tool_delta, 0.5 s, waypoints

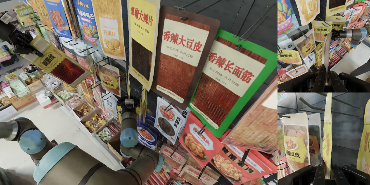R -52 685 616, -4 15 99, 100 4 4, 8. L -428 397 593, 60 80 6, 10 0 -100, 2. Camera 1816, 0 73 68, 100 -1 0

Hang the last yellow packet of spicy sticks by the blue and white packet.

R497484478500500496492 L500500500500499501498
